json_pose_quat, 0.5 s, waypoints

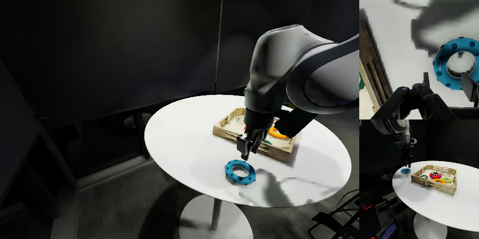R 486 189 71, 1 -1 -100, -9 100 -1, 49. Camera 279 552 403, 77 -42 -48, -49 -87 -4
{"arm": {"position": [0.486, 0.189, 0.071], "rotation": [0.005, -0.044, 0.999, -0.006], "gripper": 0.049}}

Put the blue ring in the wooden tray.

{"arm": {"position": [0.485, 0.191, 0.019], "rotation": [0.000, -0.045, 0.999, -0.002], "gripper": 0.048}}
